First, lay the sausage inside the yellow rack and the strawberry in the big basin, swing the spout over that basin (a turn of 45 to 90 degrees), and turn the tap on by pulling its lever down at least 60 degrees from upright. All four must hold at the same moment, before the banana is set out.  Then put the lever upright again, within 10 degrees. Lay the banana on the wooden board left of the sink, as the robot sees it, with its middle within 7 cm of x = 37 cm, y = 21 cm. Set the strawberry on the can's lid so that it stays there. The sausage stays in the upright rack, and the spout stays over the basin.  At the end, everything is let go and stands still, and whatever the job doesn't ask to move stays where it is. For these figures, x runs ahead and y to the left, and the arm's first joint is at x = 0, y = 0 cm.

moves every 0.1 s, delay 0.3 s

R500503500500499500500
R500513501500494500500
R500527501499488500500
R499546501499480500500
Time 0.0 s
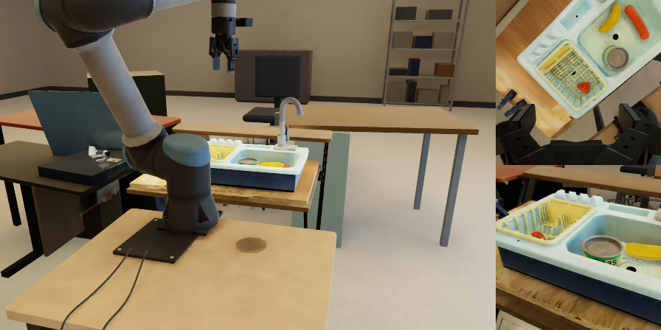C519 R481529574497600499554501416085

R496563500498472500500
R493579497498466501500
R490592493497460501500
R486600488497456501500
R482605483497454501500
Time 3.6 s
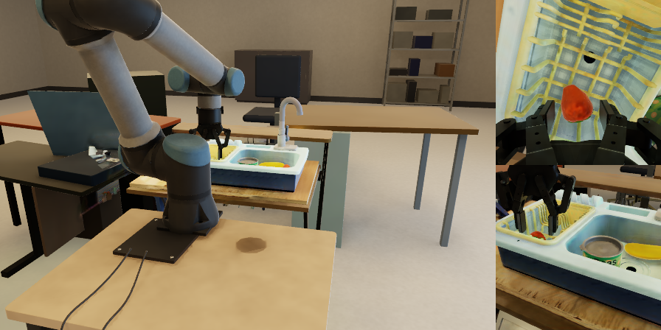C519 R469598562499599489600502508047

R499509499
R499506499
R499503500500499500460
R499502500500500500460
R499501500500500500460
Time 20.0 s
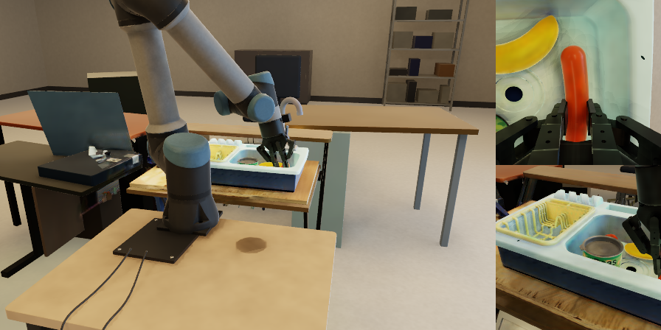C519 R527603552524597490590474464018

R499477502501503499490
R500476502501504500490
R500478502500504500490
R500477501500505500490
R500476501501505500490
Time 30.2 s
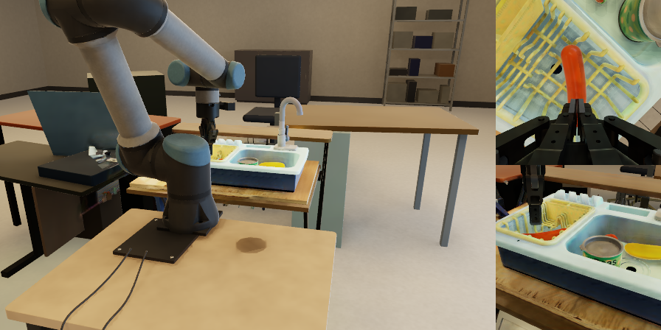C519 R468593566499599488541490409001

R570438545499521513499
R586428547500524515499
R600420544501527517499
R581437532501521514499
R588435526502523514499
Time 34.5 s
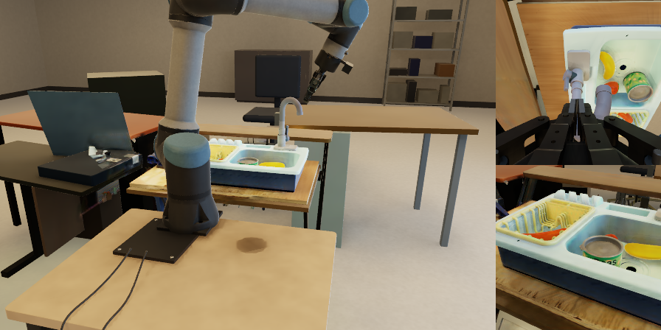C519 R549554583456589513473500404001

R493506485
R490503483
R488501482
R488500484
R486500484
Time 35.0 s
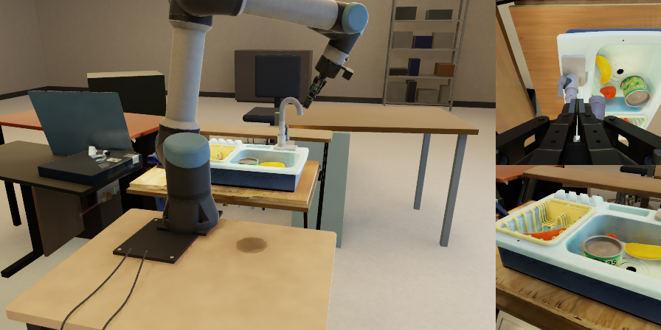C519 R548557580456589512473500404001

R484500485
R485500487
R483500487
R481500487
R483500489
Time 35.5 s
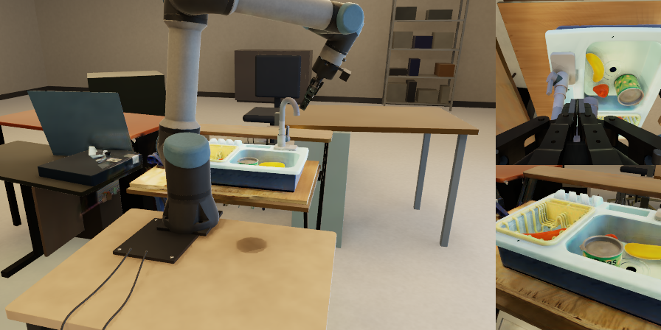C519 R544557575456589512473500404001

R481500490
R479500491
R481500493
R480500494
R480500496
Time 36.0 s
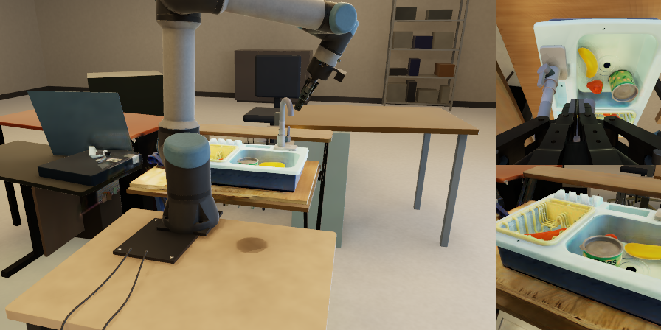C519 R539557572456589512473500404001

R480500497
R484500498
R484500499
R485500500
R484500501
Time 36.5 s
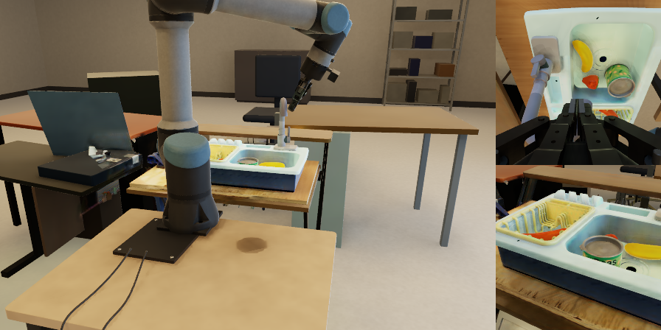C519 R535557571456589512473500404001

R484500501
R486500501
R490499501
R493499501
R498494501500499499514
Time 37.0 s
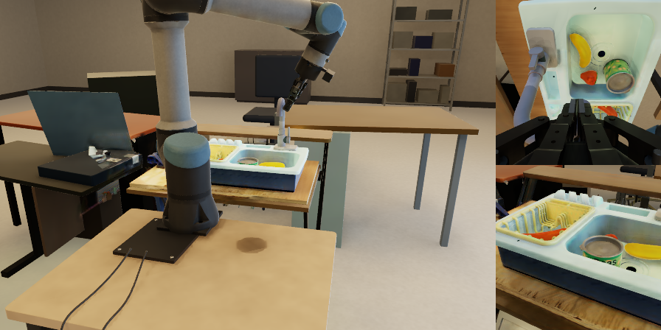C519 R530557571456589512473500404001

R503490501500499499511
R507485501500499499523
R510482501500499500523
R508486501500499500517
R506490501500500500510
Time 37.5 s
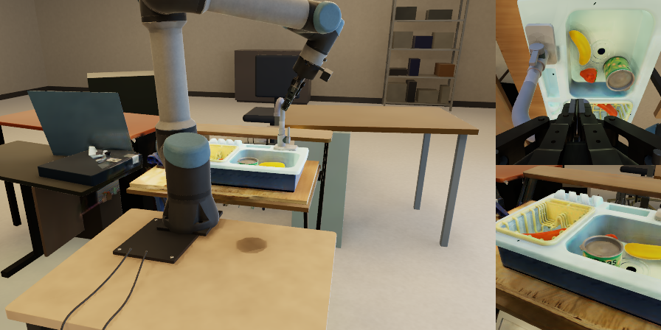C519 R530556571456589512473500404007

R503494500500500500506
R502497500
hold
hold
hold
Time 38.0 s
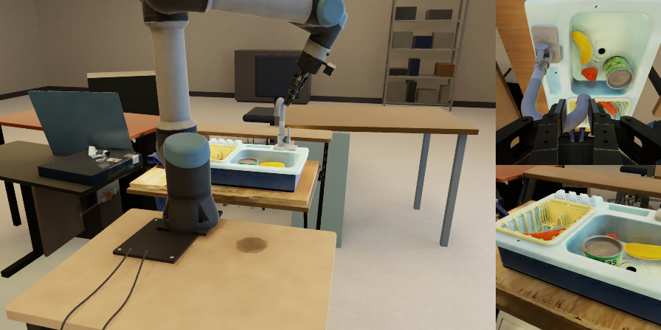C519 R532552571456589512473500404024

hold
R501505503
R503510506
R504511508
R504515510
R504517512500501500500
R503516511
R504517512
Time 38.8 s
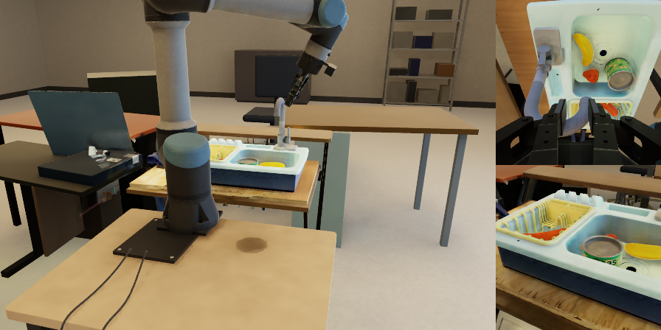C519 R534554573456589512473500404024

R504518513
R503516511
R503518512
R503518512500501500500
R503517511
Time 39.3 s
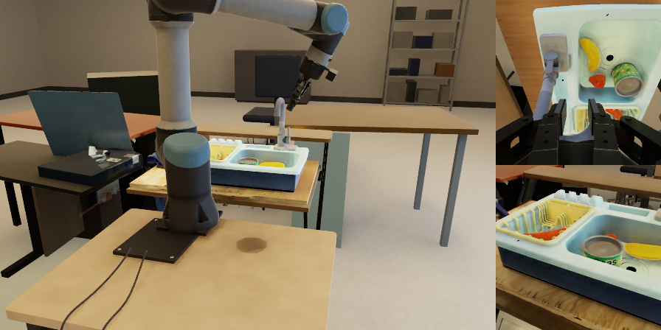C519 R536558576457589513472500404024

R503518512
R503518513
R503517512500501501500
R503517512
R503518513
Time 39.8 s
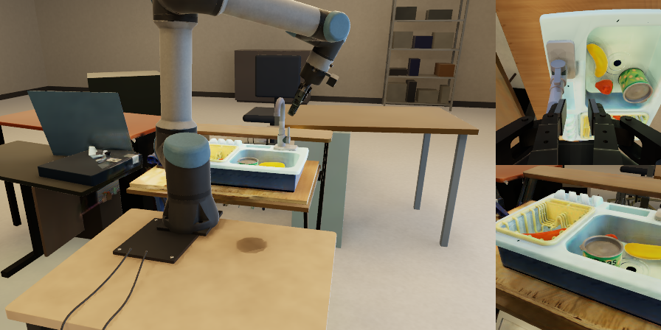C519 R537563579457589513471500404024

R502516511
R503518512500501500500
R503519512
R502517511
R499519510
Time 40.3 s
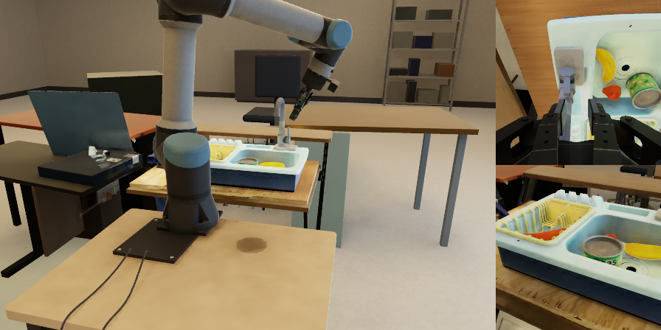C519 R539567582457589514470500404024

R496520509
R495519507
R492520506
R490521505
R490519505
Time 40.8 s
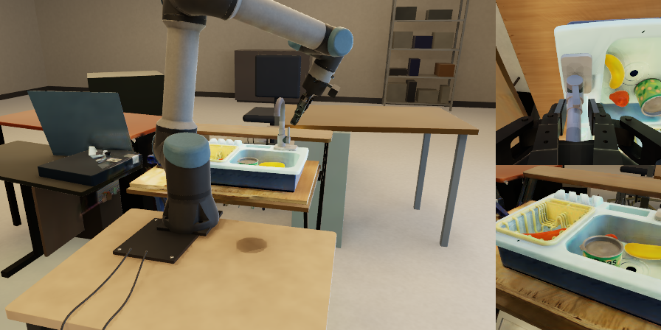C519 R540573585457589514470501405024

R489517499502500500500
R489514494504500499500
R489512490511500497500
R490509486517500495500
R492505489515500496500
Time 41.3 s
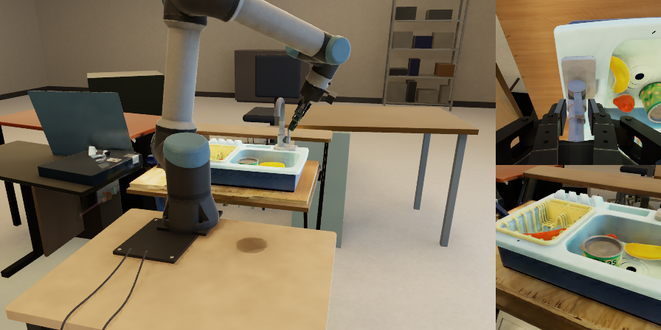C519 R538578586457589515470501405024

R493505488518500494500
R494505489520500494500
R495504490518500494500
R495505491519500494500
R495506491519500494500
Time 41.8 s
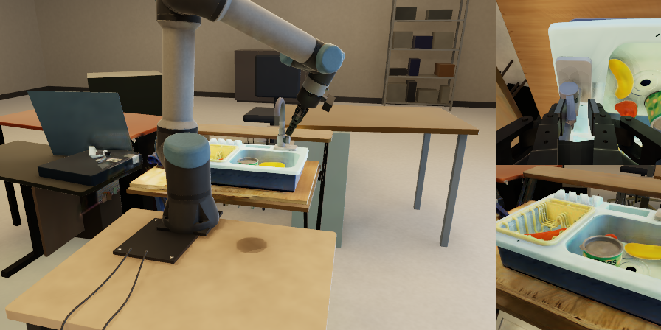C519 R536580582461588529470517406024

R495506492519500494500
R496505493515500495500
R496505494514500495500
R497506495513500495500
R497506495513500495500
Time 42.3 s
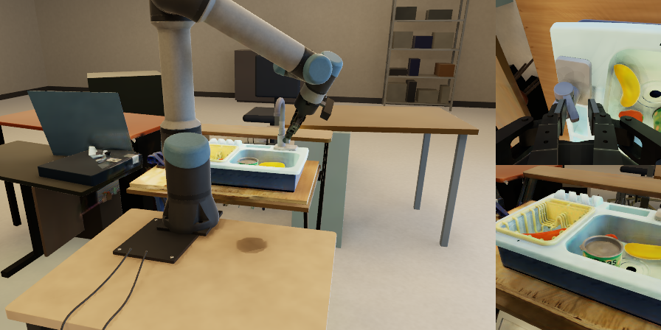C519 R535582580466582545471537412024

R497506496512500495500
R497506496512500496500
R497505497511500496500
R497505497510500497500
R497505497509500497500
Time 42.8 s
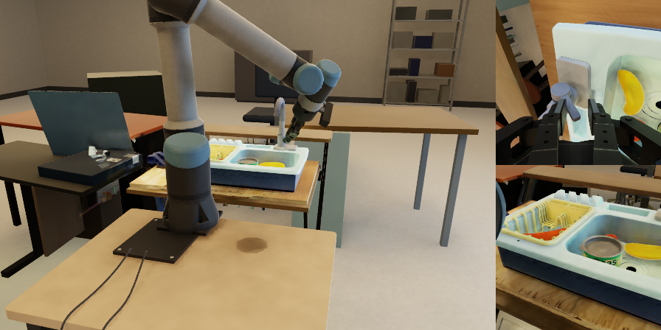C519 R534584578470577557474551418024

R497504498508500497500
R497504498507500497500
R498504498507500497500
R498503499507500498500
R498503499506500498500
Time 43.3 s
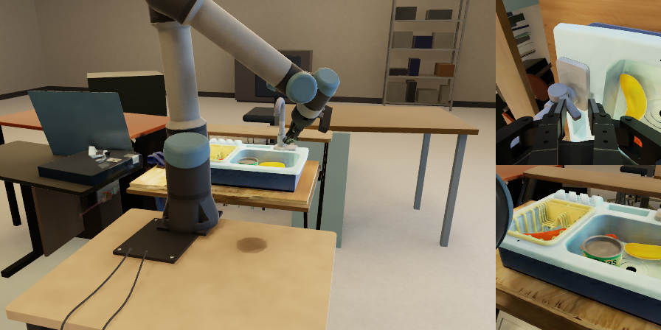C519 R534585577473572564475559423024

R498503499506500498500
R498503499505500498500
R498503499504500499500
R498502499503500499500
R498500501
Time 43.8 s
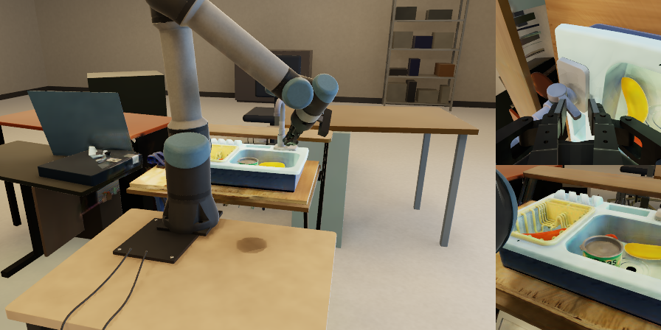C519 R534586577474569568476564427024

R499499503
R499498503
R498499503
R498499502
R498499502
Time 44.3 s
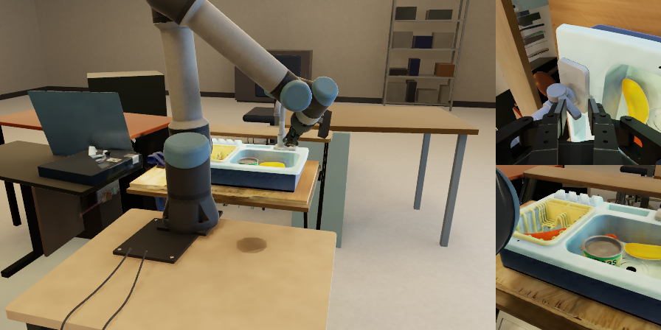C519 R534586577475567569477565428024

R499499501
R498499501
R499499501
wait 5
R500497503494500502500
R501493505488500504500
R503489508481500506500
R504486510476500507500
R505486512473500508500
R506487513472500509500
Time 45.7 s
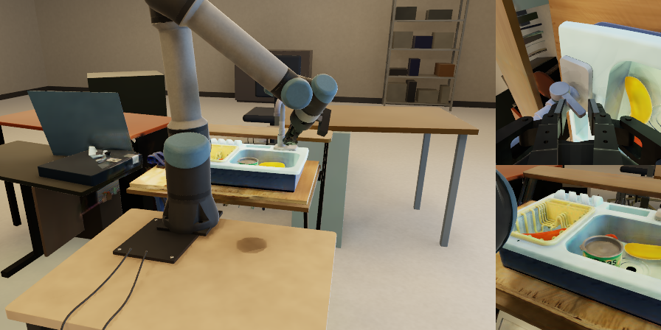C519 R534584579473572564475559423024

R506488515471500509500
R507490516471500509500
R507493517472500509500
R507495517474500508500
R506497516476500507500
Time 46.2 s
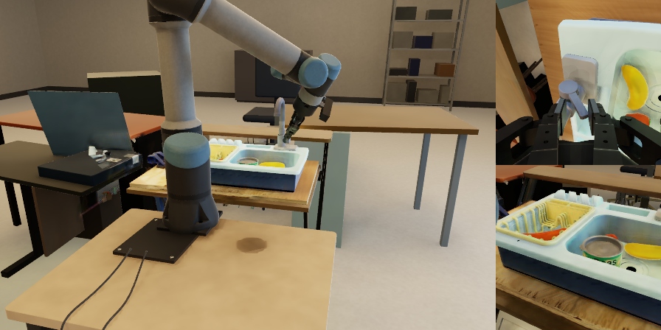C519 R535581582466583544471535411024

R506498515477500507500
R505500511483500505500
R504500507488500504500
R503500504493500502500
R504497501497500501500
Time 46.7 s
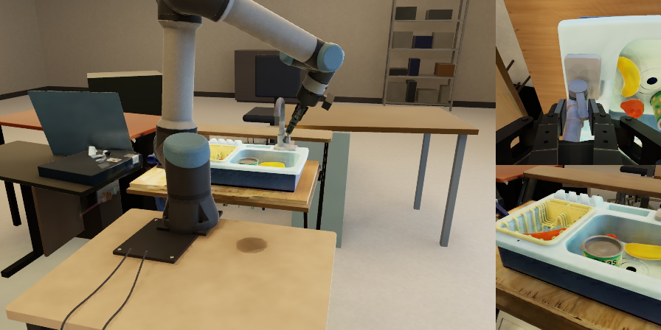C519 R536579587459589520469507405024

R505494500
R507490497
R508486495
R508486494
R511486492500500499518
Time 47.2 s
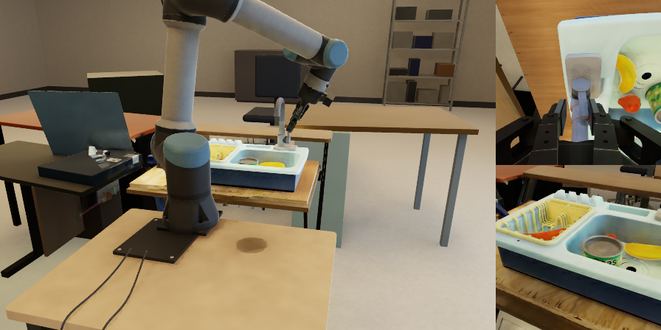C519 R537578588458589517469503405024

R514486491500500498518
R514489492500500498518
R511492494500500498518
R508495496500500499511
R505497497
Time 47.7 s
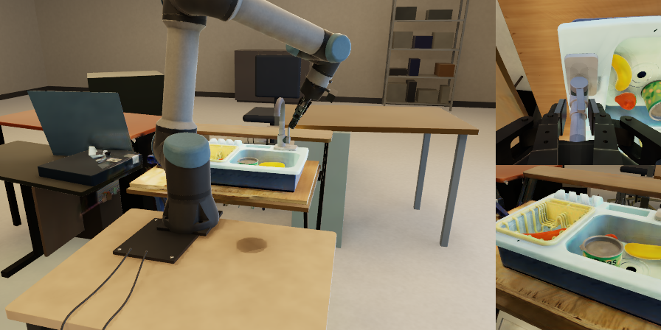C519 R540574586458589516469503405037

R504498498
R503498498
R503498499
R502499499
hold
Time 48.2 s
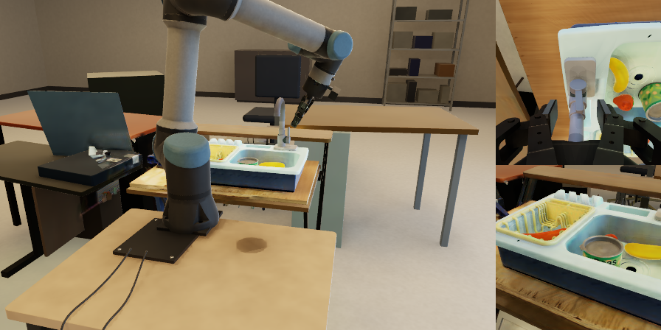C519 R541573585458589516469503405042

hold
hold
hold
hold
R500505493501500499500
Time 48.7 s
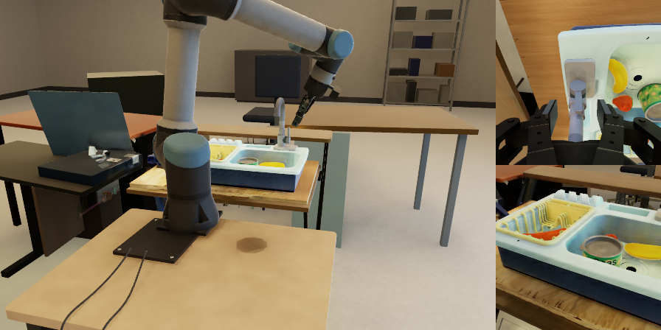C519 R542573585459590517469504405042

R498517475503500497500
R495534452506500494500
R488550430508499491500
R479561418509499489500
R473563419509499488500
R472553434507499490500
R478538455505500493500
R485523473503500496500
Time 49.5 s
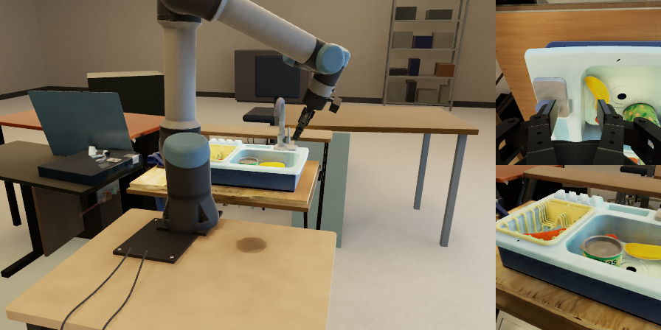C519 R539585567466591523471513405042

R491513486
R495506494
R497503497
R498502499
R498501500
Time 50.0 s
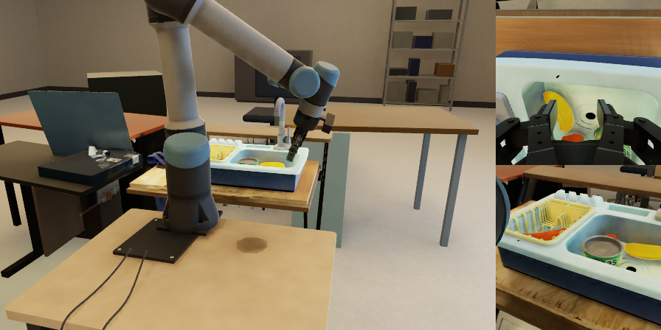C519 R534594556471592527472518406042

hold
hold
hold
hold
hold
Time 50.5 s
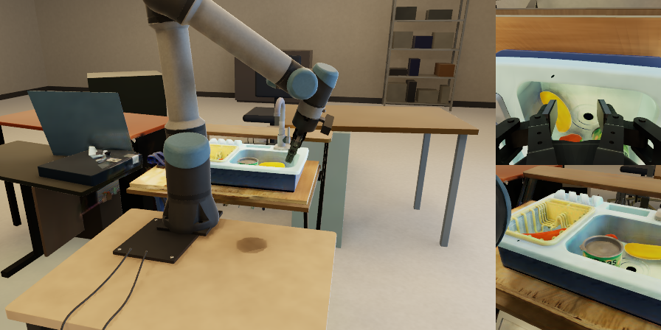C519 R534594556471592527472519406042

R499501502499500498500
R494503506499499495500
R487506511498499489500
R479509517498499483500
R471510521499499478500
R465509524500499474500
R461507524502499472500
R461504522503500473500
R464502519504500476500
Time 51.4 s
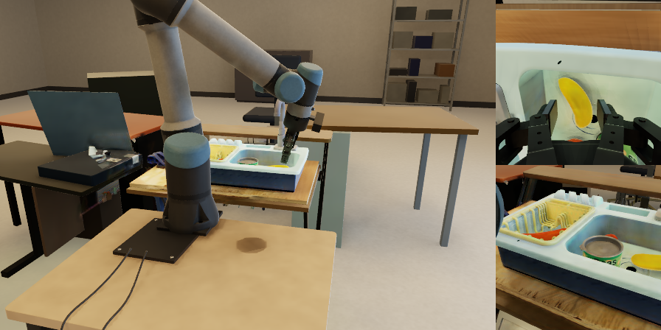C519 R528597561486596525476521405042

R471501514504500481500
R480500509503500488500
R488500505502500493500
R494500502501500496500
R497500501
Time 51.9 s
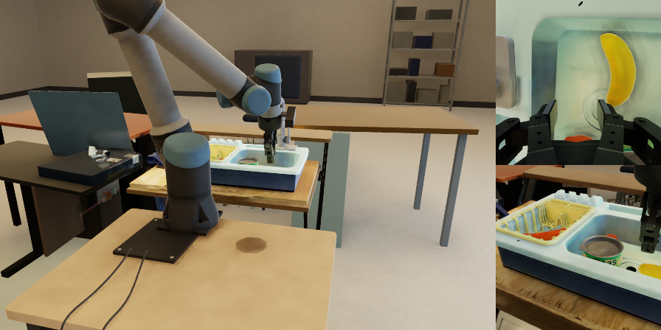C519 R518598567510595529482530406042

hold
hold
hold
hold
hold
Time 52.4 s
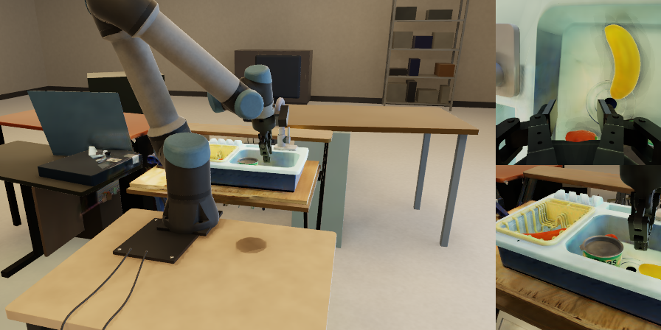C519 R517597567513595529483531406042

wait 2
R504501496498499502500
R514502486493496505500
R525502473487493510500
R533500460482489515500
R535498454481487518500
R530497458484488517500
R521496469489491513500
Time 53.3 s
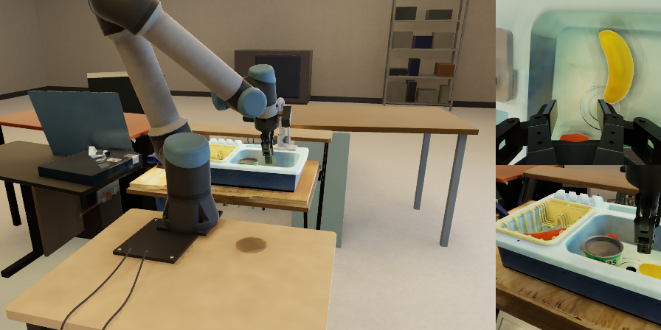C519 R521598562505598521486521403042

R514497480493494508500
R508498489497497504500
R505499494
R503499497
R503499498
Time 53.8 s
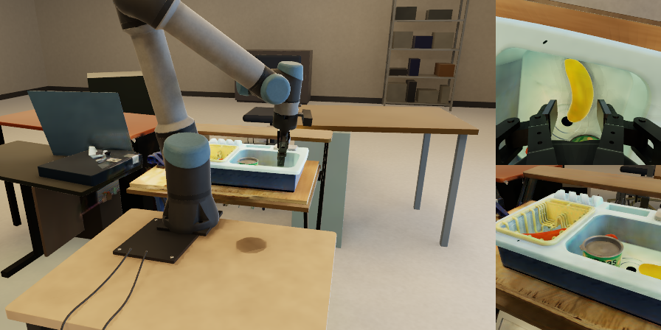C519 R526597553492599509493509401042

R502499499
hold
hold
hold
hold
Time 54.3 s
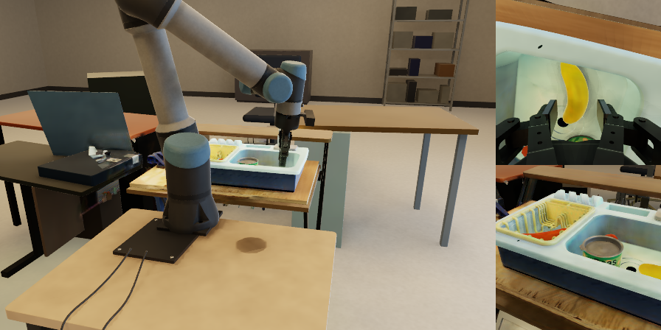C519 R527597553491599509494508401042

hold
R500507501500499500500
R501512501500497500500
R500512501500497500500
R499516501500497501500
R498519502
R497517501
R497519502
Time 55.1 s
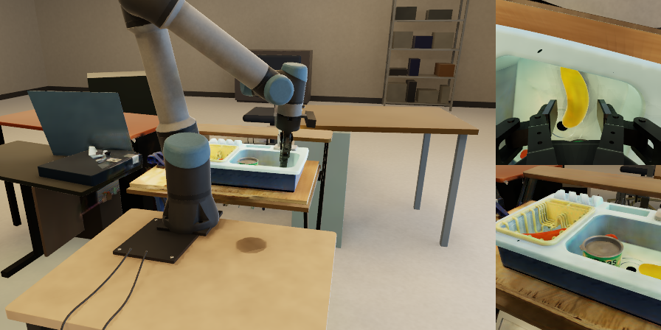C519 R528599553491599509495509400042

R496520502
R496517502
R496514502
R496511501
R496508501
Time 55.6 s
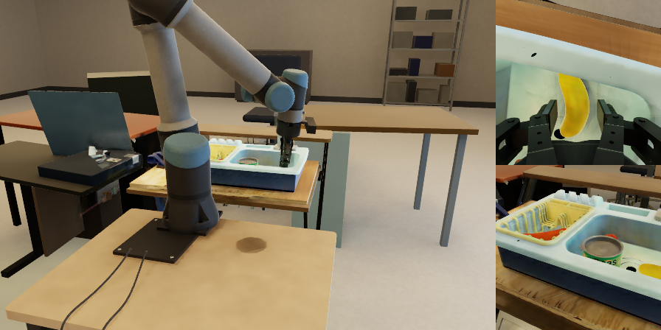C519 R528605553491599509496509400042

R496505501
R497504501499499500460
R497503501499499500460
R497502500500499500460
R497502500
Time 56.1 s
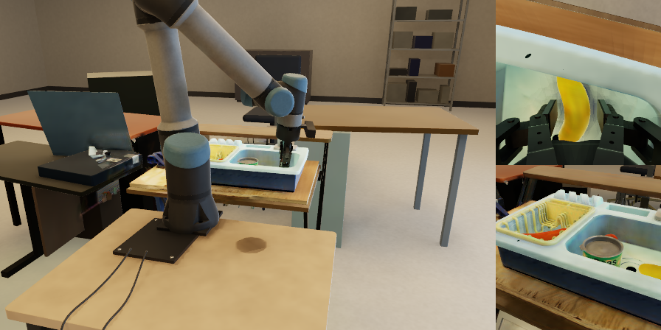C519 R528607553491599509496508400042

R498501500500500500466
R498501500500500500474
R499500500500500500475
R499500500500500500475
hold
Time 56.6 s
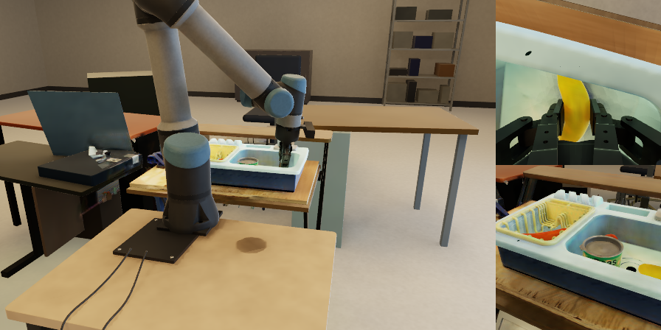C519 R527607554491599508497508400025

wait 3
R499494499
R500488499
R500486498
R501481498
R503478498
R503478498
R501477496500501500490
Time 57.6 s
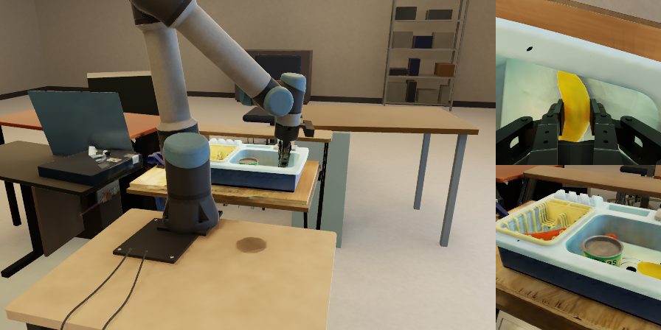C519 R527605553490599508497508400025

R499477494500502500490
R498480494
R496480492500503499490
R494480491500504499490
R494482492500504499490
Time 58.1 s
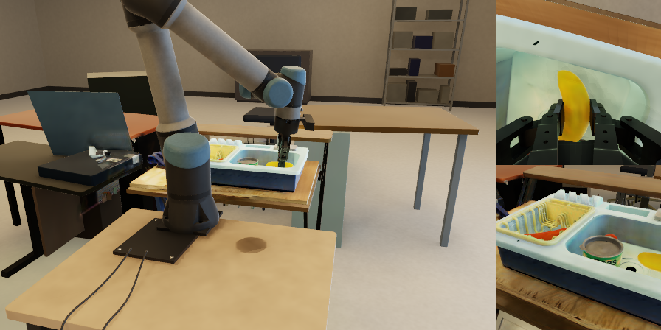C519 R526599552490599508496508400025

R492481491500504499490
R491481490500505499490
R492483491500504499490
R491483490500504500490
R490483490500504500490
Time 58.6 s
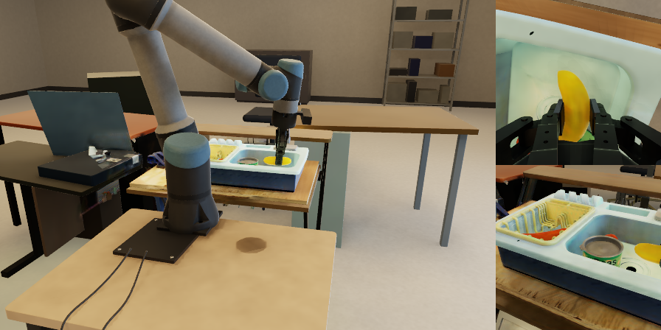C519 R523595550490599508493508401025

R491484491500504500490
R490483490500504500490
R490482490500505499490
R491484491501504499490
R490483491501505499490
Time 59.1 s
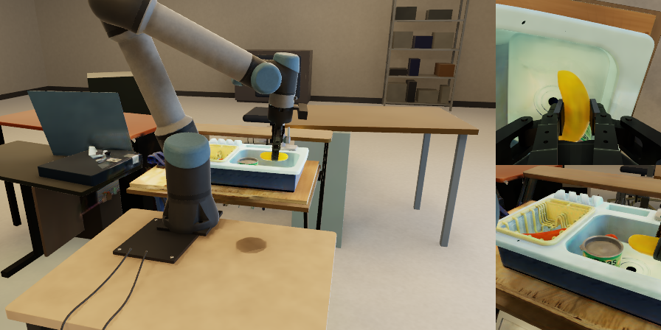C519 R520590547491599509489508401025

R489483490501505500490
R490484491500504500490
R493488493500503500490
R496491495
R499494497
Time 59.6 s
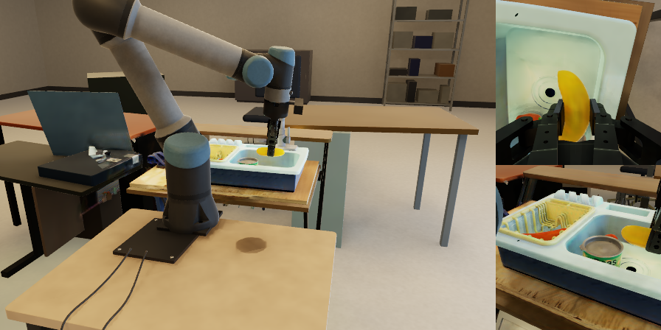C519 R517586545491599509486508401025

R501495498
R502496499
R502496499
R502496499
R502497499
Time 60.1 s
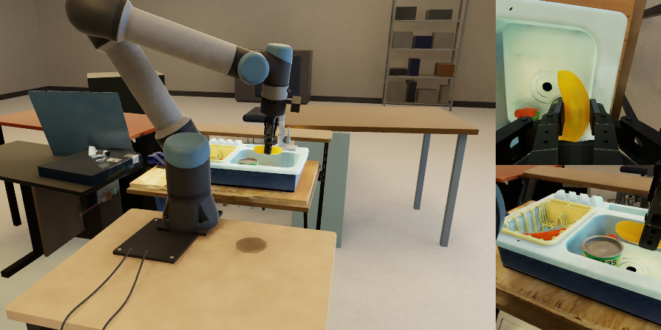C519 R515584544491599509484508402025

R502498500
hold
hold
hold
hold
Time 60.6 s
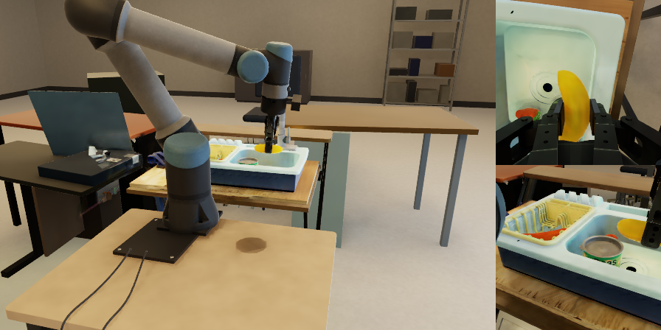C519 R516583544492599510484508402025

hold
R499501502
R496501505
R493502511499502500490
R489502519499503500490
R484502527498504500490
R478503534498505499490
R472503541498506499490
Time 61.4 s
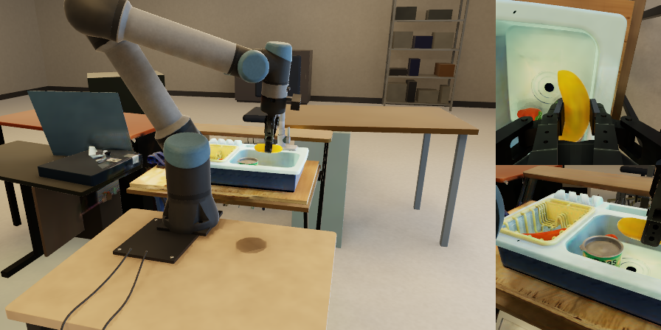C519 R515583545492599509483508402025

R466503547498508499490
R459503551498509499490
R452503554499509499490
R444503556499510499490
R437503556499510499490
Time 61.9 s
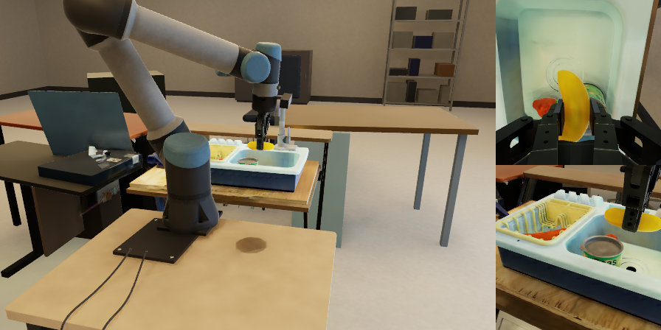C519 R508584557493599508477506403025

R430504554500511499490
R423504551500511499490
R418504547501511499490
R414504542501511499490
R412504536502510500490
